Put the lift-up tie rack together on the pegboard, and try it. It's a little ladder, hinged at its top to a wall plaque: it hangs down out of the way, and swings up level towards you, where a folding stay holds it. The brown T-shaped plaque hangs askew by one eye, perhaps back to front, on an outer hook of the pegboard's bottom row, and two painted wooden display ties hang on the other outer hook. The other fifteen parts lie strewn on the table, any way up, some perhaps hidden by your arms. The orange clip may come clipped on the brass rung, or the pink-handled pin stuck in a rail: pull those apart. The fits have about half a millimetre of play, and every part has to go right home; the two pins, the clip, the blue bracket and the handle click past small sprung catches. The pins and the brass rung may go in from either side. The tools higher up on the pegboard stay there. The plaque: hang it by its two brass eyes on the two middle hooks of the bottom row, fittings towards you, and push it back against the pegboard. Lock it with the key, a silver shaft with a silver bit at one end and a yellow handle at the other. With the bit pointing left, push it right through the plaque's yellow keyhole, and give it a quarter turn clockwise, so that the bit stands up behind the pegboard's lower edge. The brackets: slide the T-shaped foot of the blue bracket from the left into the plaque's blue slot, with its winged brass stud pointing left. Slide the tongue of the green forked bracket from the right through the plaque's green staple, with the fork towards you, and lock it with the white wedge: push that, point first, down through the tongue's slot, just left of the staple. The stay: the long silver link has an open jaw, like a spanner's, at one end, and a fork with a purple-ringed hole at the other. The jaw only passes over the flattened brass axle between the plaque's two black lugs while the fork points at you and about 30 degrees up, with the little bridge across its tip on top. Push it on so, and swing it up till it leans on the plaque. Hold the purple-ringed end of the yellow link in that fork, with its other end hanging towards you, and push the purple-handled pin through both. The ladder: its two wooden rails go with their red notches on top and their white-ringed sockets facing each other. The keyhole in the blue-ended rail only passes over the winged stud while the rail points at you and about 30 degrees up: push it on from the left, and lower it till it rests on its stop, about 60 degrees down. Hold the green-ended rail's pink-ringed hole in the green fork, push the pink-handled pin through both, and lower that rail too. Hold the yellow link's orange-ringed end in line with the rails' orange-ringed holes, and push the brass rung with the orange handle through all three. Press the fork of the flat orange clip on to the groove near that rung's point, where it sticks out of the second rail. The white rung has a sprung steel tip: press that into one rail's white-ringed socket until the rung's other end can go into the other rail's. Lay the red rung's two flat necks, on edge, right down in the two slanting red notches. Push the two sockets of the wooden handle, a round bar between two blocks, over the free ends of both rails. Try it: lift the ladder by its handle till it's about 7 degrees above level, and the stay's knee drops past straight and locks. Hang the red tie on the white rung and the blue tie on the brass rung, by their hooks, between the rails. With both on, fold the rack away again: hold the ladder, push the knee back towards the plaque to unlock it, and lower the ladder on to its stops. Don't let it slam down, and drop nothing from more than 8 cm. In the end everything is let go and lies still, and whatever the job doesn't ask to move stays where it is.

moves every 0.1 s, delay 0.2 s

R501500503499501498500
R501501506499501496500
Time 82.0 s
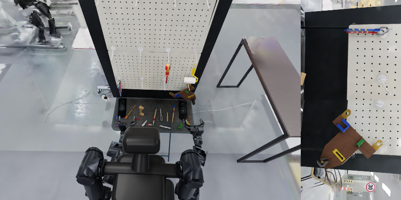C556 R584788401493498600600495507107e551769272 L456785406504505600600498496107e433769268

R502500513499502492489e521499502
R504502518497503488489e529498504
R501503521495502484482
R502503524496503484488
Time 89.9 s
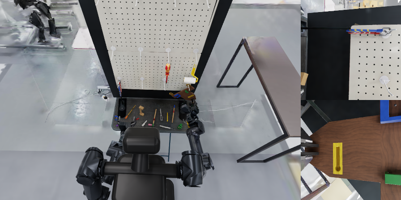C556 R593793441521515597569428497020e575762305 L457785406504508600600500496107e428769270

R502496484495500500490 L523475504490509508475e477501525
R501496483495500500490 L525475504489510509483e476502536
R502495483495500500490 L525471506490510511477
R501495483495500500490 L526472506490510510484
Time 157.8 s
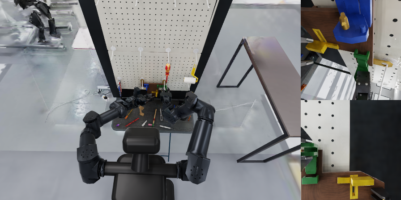C556 R530755448503525597400500504021e568683357 L506778444583524549554483418031e415734350

R499500501
R497499501
R497499501
R497499501
R497500501
R497500500e504503499
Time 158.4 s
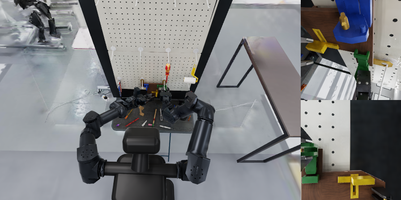C556 R529755448504525597400500504021e568683357 L506778444583524549554483418031e415734350

R495500500e505504499
R497500501
R495500501
R495500500
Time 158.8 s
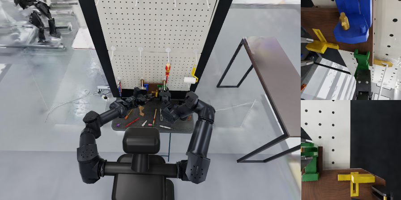C556 R528755448503525597400500504021e569684357 L506778444583524549554483418031e415734350

R495499500
R495499500
R496499500
R497500500e503503499
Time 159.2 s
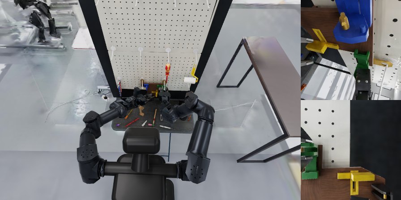C556 R527755448504525597400500504021e568684357 L506778444583524549554483418031e415734350

Re504503499
hold
hold
hold
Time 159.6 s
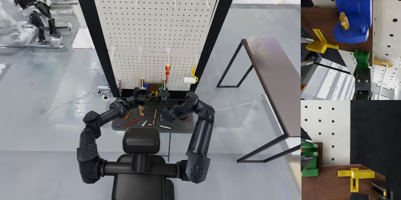C556 R526755448503525597400500504021e569685357 L506778444583524549554483418031e415734350

R499500501
R498500501
R496500500
R493500500
R491500501
R490500501
R488500500e501505500
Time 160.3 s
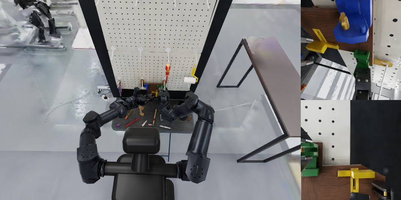C556 R526755448505525597400500505021e569686357 L506778444583524549554483418031e415734350

R500500500500500500490
R500500500500500500490
hold
R497500500
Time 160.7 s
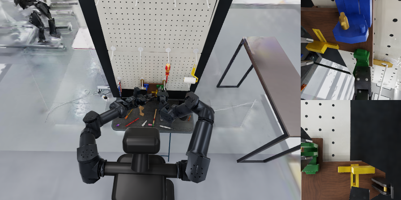C556 R525755448505525597400500505021e569686357 L506778444583524549554483418031e415734350

hold
hold
hold
hold
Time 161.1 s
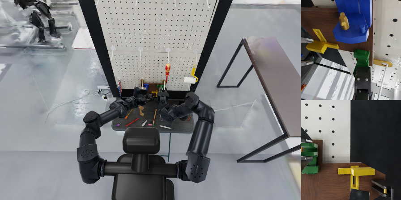C556 R524755448504525597400500504021e569686357 L506778444583524549554483418031e415734350

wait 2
R499500500500499501490
R497500500
R496500500
R494500500
R493500500
